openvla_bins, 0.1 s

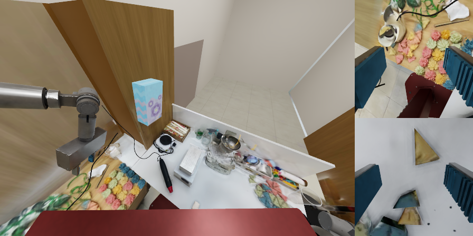R 591 628 475, 1 83 56, -100 6 -8, 62. L -403 206 428, -44 80 42, 14 -39 91, 57. Base. Camera 855, 1 -71 -70

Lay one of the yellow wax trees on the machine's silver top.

126 130 129 128 128 128 214 128 128 128 128 128 128 192 128 128 128
